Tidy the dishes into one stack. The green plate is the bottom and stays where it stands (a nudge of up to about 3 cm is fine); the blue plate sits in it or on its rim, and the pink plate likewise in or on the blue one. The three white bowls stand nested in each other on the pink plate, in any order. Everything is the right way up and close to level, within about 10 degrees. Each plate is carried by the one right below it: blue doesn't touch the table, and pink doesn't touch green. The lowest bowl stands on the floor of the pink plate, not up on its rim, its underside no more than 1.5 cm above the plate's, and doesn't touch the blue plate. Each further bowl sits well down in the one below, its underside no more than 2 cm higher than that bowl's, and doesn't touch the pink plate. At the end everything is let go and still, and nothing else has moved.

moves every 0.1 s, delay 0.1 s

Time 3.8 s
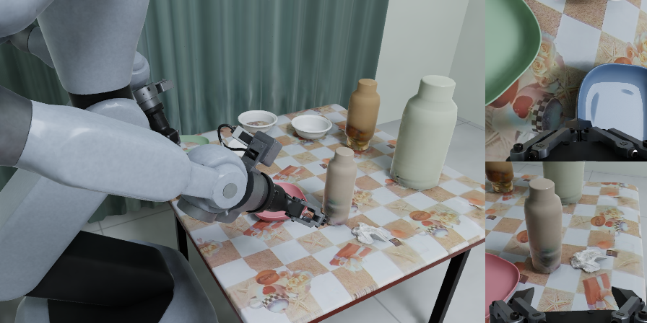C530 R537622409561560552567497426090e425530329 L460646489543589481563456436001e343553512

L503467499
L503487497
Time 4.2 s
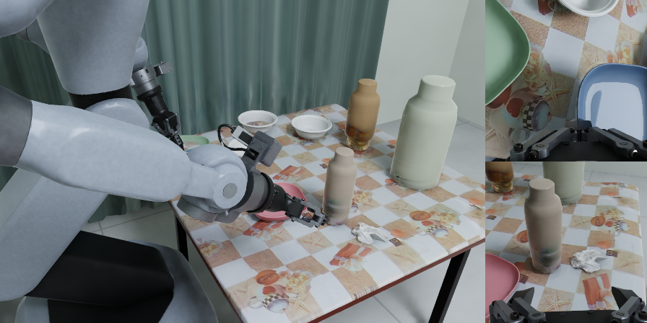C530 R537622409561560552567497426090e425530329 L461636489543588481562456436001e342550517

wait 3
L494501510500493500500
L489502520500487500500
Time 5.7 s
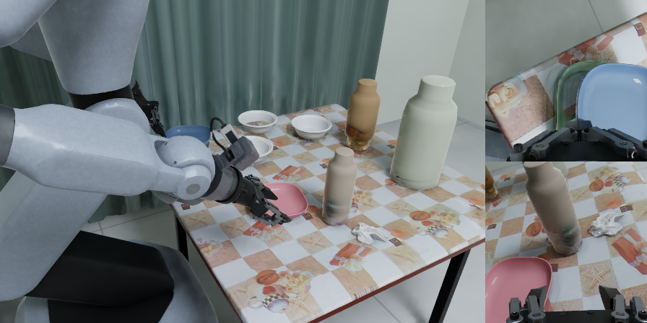C530 R522631423560565546538528412060e411540343 L441642527544588519589455503001e329537497

R478513526510513512483 L499517503
R482511522508512510489 L500513501
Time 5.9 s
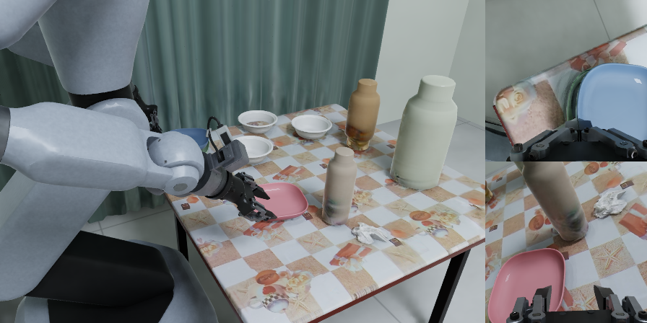C530 R518634427559567545528536411051e407543348 L440645529544588520589455505001e330538494

R491505513505507505494e501502501 L502505500500500500514
R497501506e511498487 L502500500500500500510
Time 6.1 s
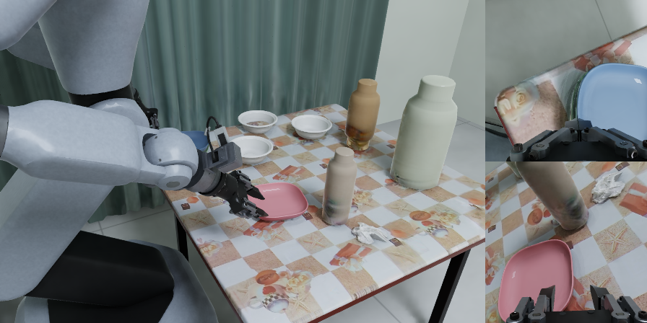C530 R514636431558569544516543411041e403545353 L440648529543588520589455506002e330539494

L501492499500500500514
R499500502 L497487498500500500507
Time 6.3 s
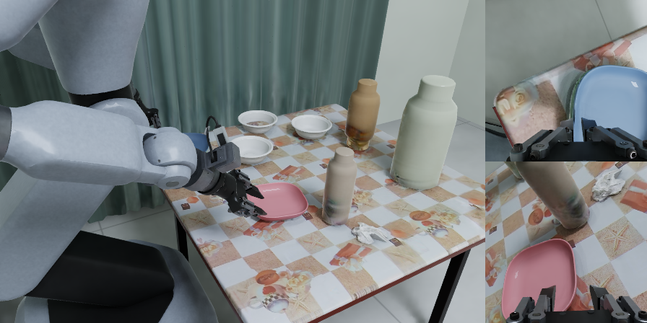C530 R514636432558568544515544411041e405544351 L440647529543588520589455506011e330539494

L498490499500500500505
Re505499495 L499496501
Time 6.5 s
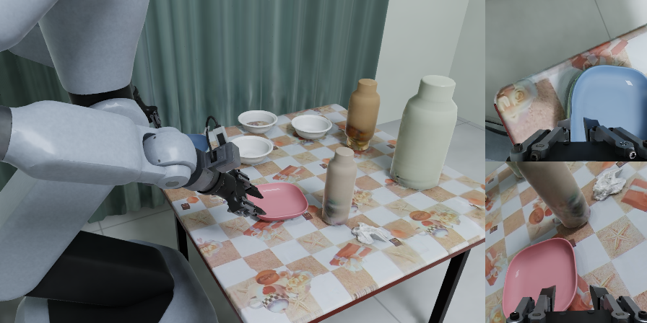C530 R514636432558568544515544411041e406544351 L440645528543588519589455506016e330538494

Re505499495
hold
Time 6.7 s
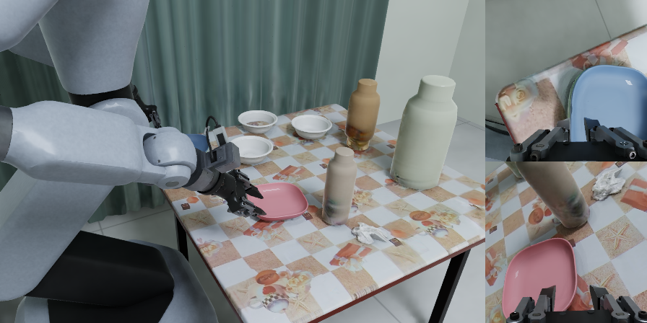C530 R514636432558569544515544411041e406544350 L439645528543588519589455506017e330537494

hold
hold
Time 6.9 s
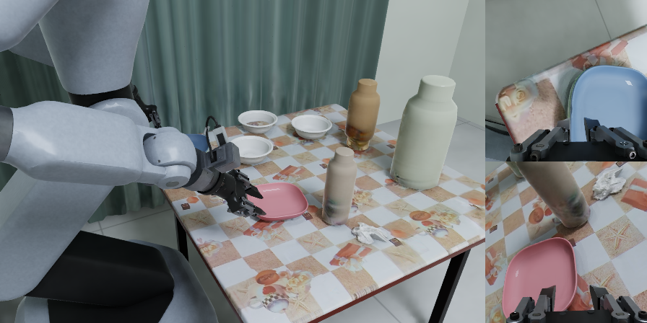C530 R514636432558569544515544411041e407544349 L439645528543588520589455506017e329537494

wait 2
R507507504500498500500 L496489500
R514513509 L493478499
R521521514500497500500 L486466511500500500515
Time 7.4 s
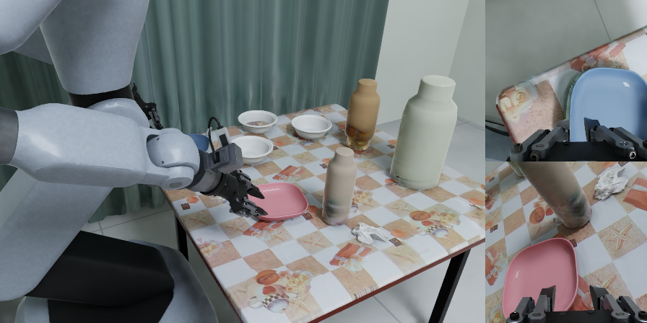C530 R516638433558568545516544412041e409546350 L439642528543588520589455506017e328535494

R523526517500496500500e531527506 L482459524500500499515
R522525515500497500492e529524507 L482463529502501500520
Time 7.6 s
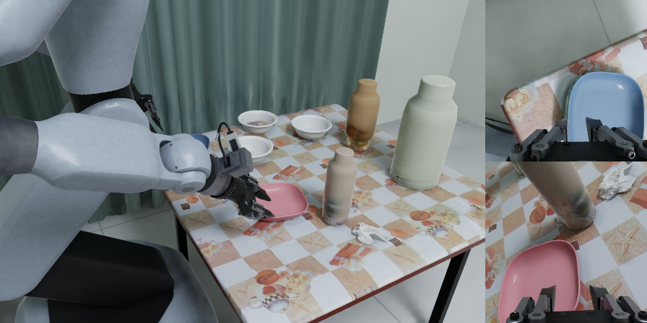C530 R520642437557568546518544412041e414551351 L436635531543588519589455507025e325529495

R517523513499499500492 L486470523502501500512
R510517510500500501492 L493484512500500500507
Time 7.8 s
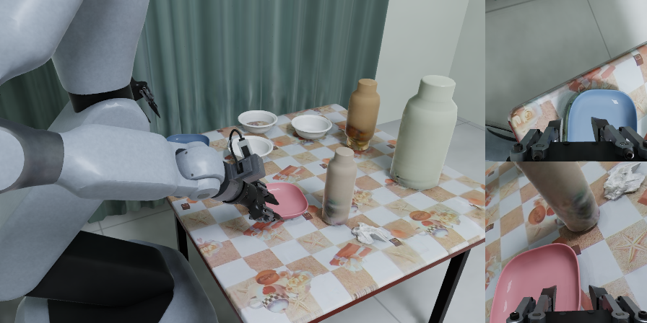C530 R524645439556568547520544412039e418555352 L433629535544588520589455506034e323524496

R507512507 L497495504
R504507503500500500467
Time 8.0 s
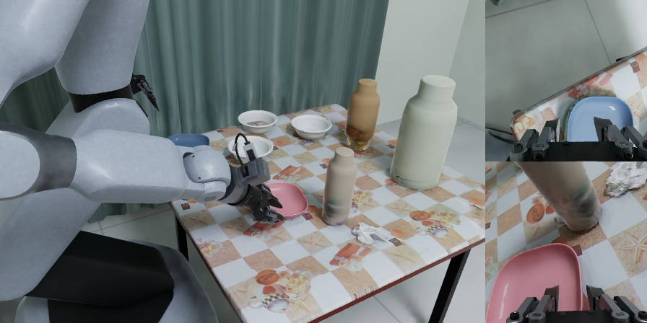C530 R526649441556568547520544412033e421558355 L431625538544588520589455506040e322521497

R501504503500500500468
R499502502500500500479e505500496
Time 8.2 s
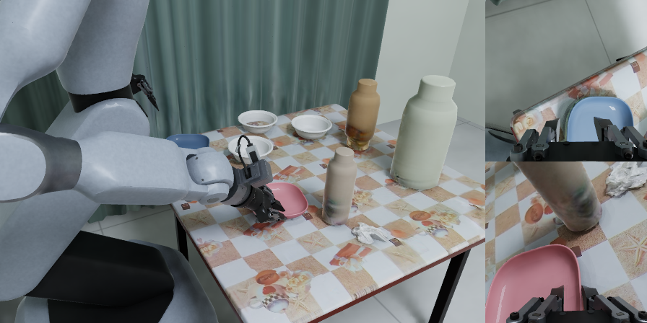C530 R527650442556569547519544412012e422560355 L431625538544588520589455506040e322521497

Re505499496
R500490500
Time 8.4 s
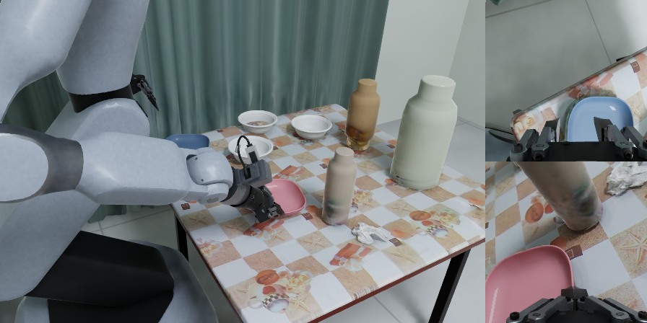C530 R527651442556568547519544412001e423560355 L431625538544588520589455506040e322520497

R500479500
R500462500
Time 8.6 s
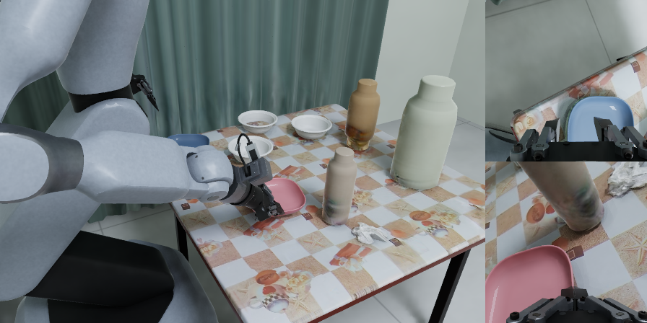C530 R527648442556569546519544412001e423559354 L431625538543588520589455506040e322520497

R500453499
R502467500
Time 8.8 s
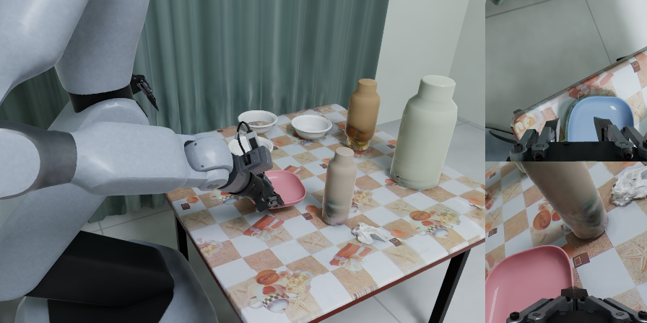C530 R527641442555569546519544412001e422557352 L431625538543588520589455506040e322520497

R502487500
hold
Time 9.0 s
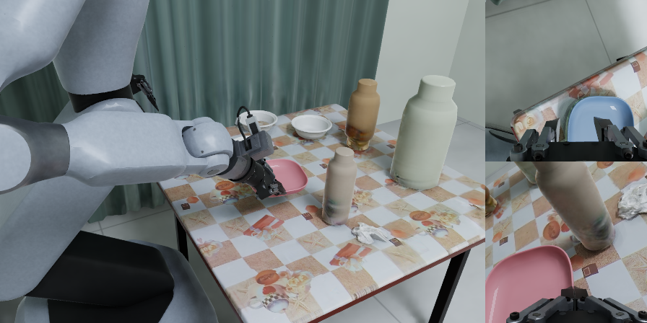C530 R527635443556568547520544412001e421555351 L431625538543588520589455506040e322520497

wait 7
R494500510500495500499
R488501520500491500499
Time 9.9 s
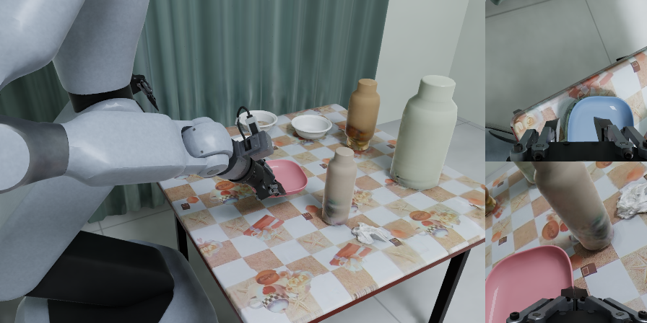C530 R527635443555569547520544412001e421555351 L431625538544588520589455506040e322520497

R479501537500485499499
R472501548500481499499
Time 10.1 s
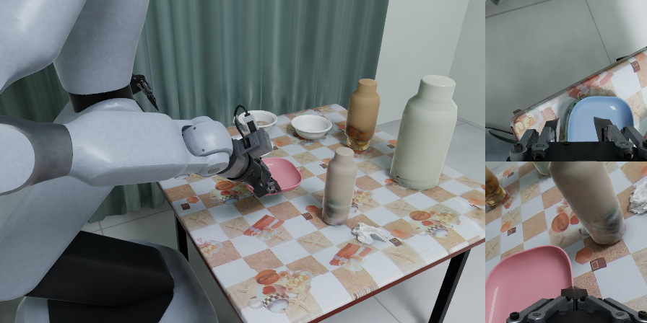C530 R524636447552569551527543414001e423556350 L431625538544588520589455506040e322520497

R468502553500479499499
R468502554500478499499
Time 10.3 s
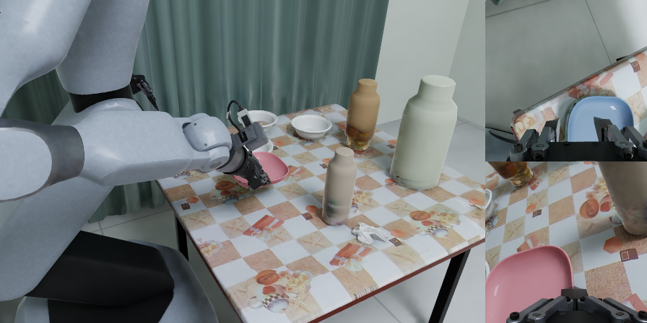C530 R518636457545568558539543419001e427557349 L431625538544588520589455506040e322520497

R467502554500478499499e540513501
R468502554501478498499e544514504
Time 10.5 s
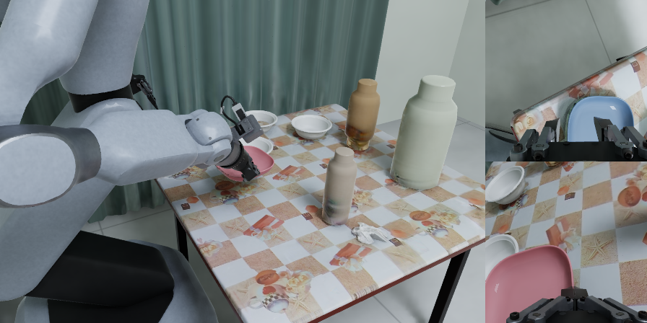C530 R511636468536568564552542426001e434560350 L431625538544588520589455506040e322520497

R467503554500477498499
R467503553500477499499
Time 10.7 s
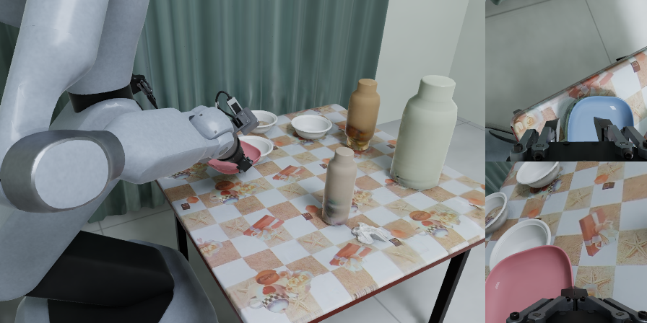C530 R506636476529568568561542432001e440561350 L431625538544588520589455506040e322520497

R469501554500478499499
R469502554500478499499e549517527
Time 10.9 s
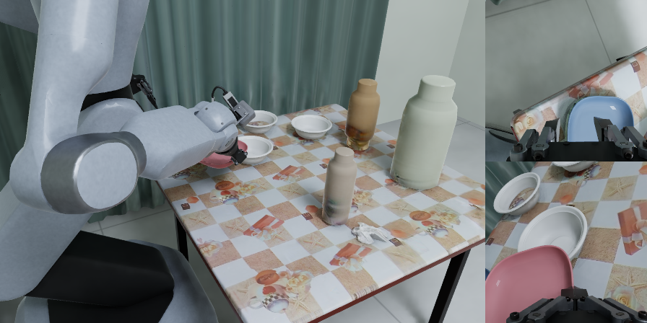C530 R499637486517568571571541443001e448565354 L431625538544588520589455506040e322520497

R467502555500478499499e554515532
R468503552500478498499
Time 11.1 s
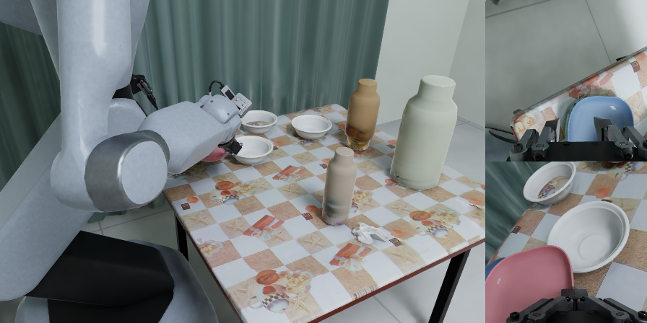C530 R491637500504568573581541458001e459570361 L431625538544588520589455506040e322520497

R467503553500477498499
R468504552500477498499
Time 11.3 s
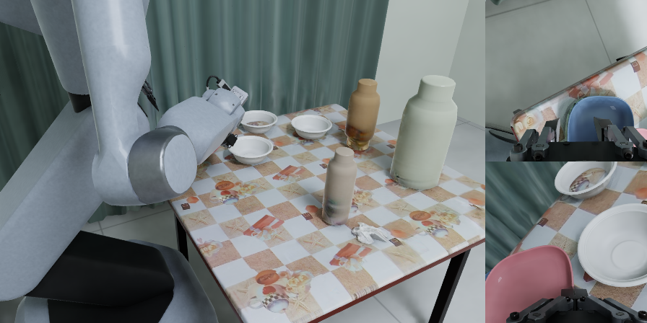C530 R486638508496568574586540468001e466572367 L431625538544588520589455506040e322520497

R474505547500480498499e549502550
R476508541499482499499e548497548
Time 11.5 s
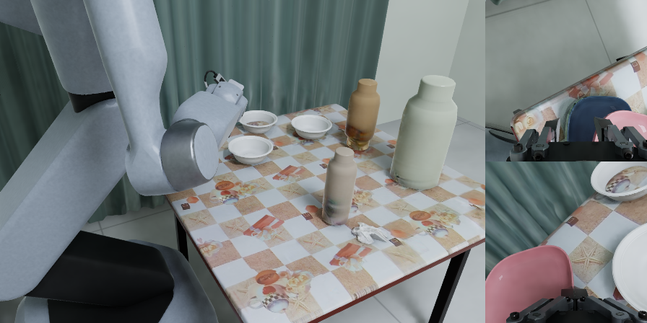C530 R477638521482567572591539486001e477574379 L431625538544588520589455506040e322520497

R487516523499489499499
R495521509499496499499
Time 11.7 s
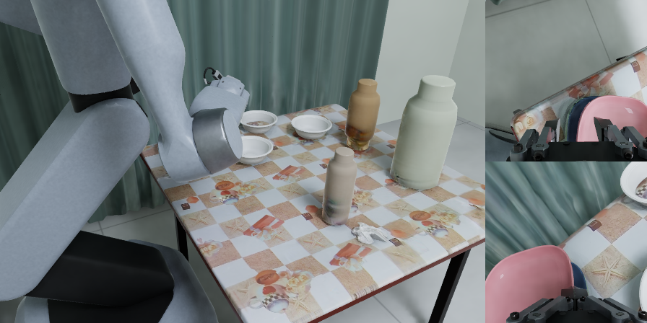C530 R473639528475567570592539496001e484574387 L431625538544588520589455506040e322520497

R499524498
R499515500e515494505
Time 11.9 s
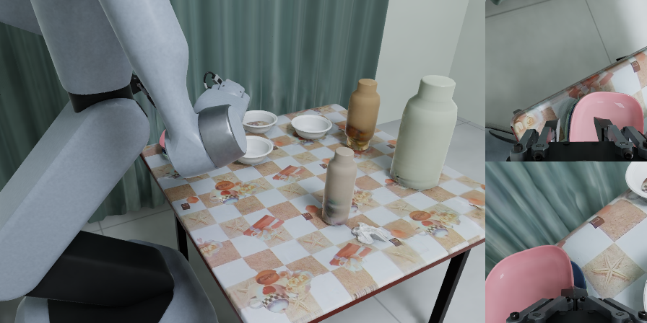C530 R472643529474568569592538497001e486574390 L431625538544588520589455506040e322520497

R500506501500500500514e519492503
R500503498499500499510
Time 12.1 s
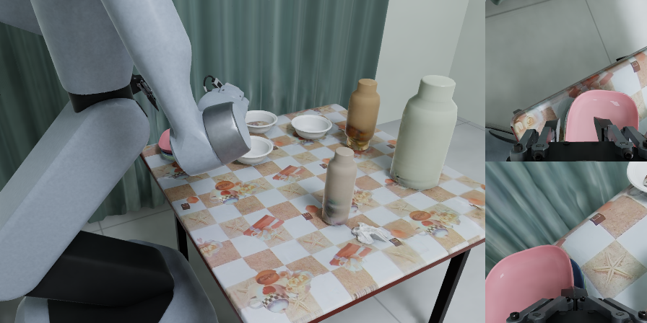C530 R472645530474568569592539497002e488573391 L431625538544588520589455506040e322520497

R500496495500500499515
R501490493500499500508e515491492
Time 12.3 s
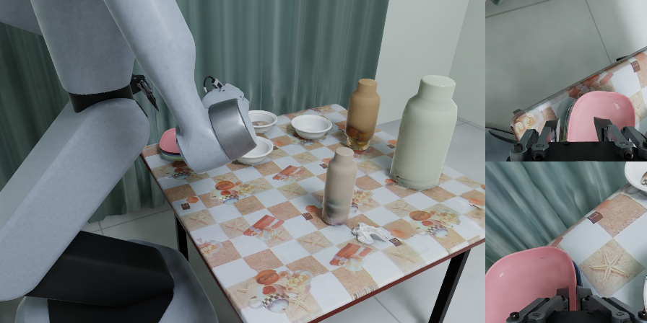C530 R472645529474568568592538497011e490572391 L431625538544588520589455506040e322520497

R500494494500499500505e514492495
R501497499
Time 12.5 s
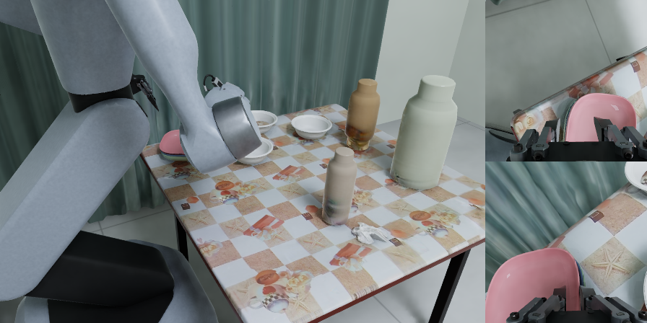C530 R472644528474568568592539496016e492571389 L431625538544588520589455506040e322520497

hold
hold
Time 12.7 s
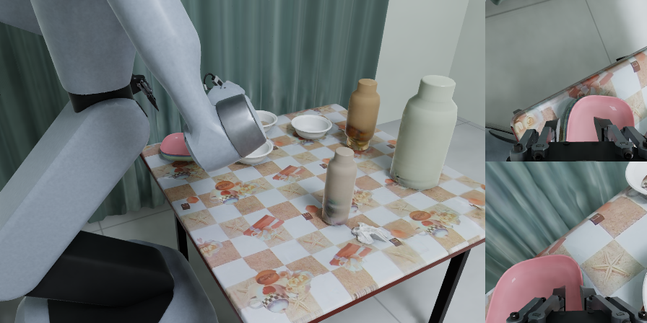C530 R472643528474568569592538497017e493570389 L431625538544588520589455506040e322520497

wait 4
R502493495 L510501498502503500500
R504485491 L519502495504505499500
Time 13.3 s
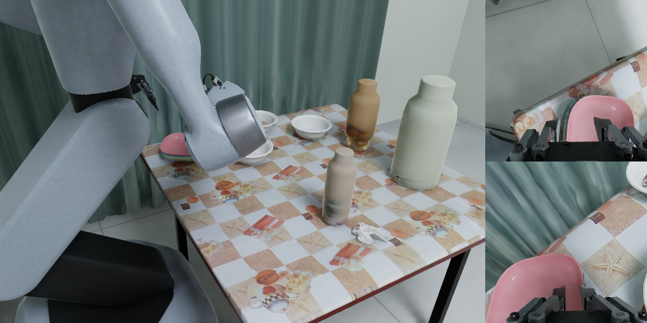C530 R472643527474568568593538498017e494570389 L431625538543588520589455505040e322521497

R502479478500501501506 L535503491506508498500
R498476467500501501506e515481465 L544504487507511499500
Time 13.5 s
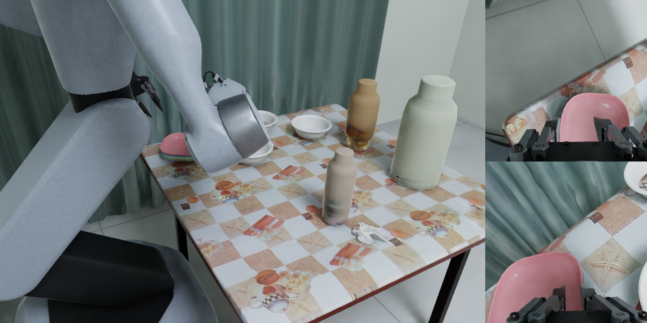C530 R473640524474569568593538497018e495568385 L436626537545587521589454499040e323525499

R494478456500500500511e517475458 L553504484508513498500
R492477455501498499508 L555505484508513498500
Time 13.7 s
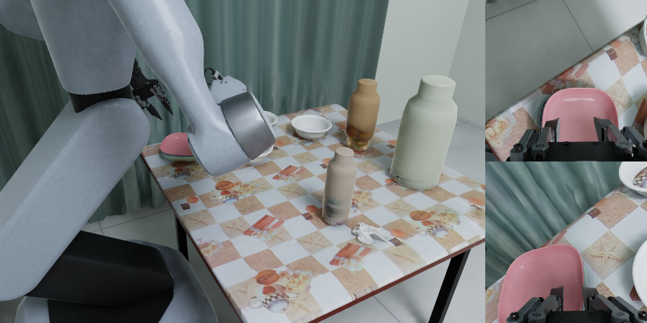C530 R473636516475569568592538496023e497564378 L445627534547585522588454489040e327532502

R491477455501499501512 L554506483508513498500
R490478456500500501508 L555505484509514498500
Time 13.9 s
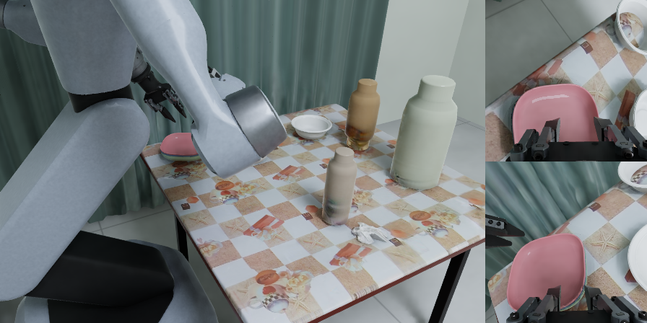C530 R473632507475569568593537497030e499559369 L456628531550583523586454478040e332541506

R492482465500500501509e508472469 L553506483508513498500
R494485474501500501505e510474477 L553505484508513498500e536537505
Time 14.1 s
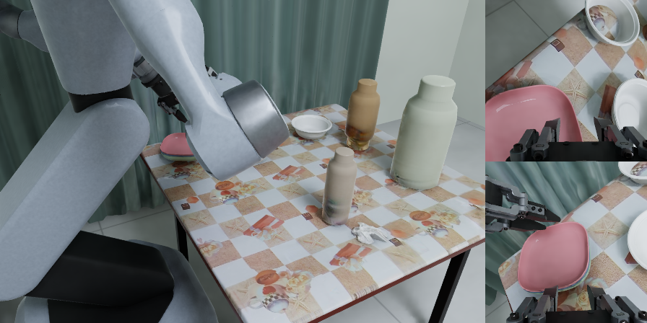C530 R471628498475569568593538496036e499554361 L467629528554581523583455466040e339549509

R497492486 L542505487507510499500e531529502
R497497496 L533504491505507499500
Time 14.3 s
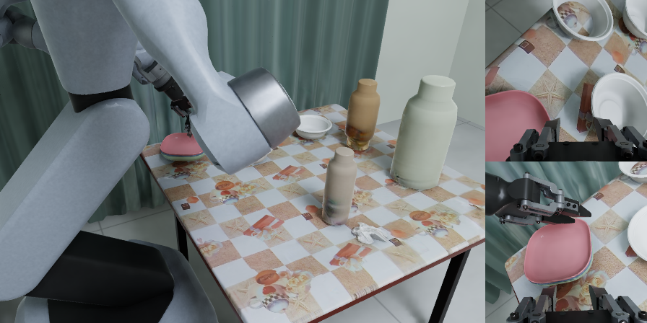C530 R471626494475568568592538497039e501550357 L475629526556580523580456458040e344554510

R498498501 L517503495502504499500
Re505497502 L506501500
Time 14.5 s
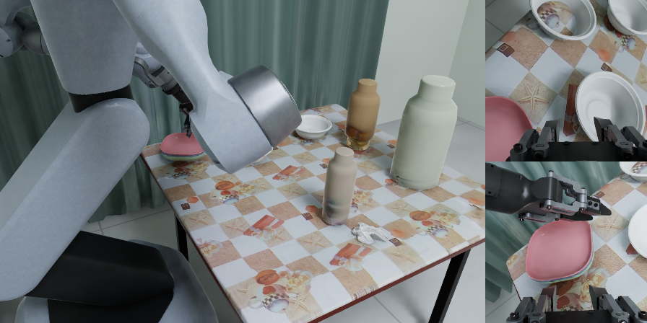C530 R470626493474568568593538497039e502549356 L482630524558578523577457452040e350559511

Re505497502
hold
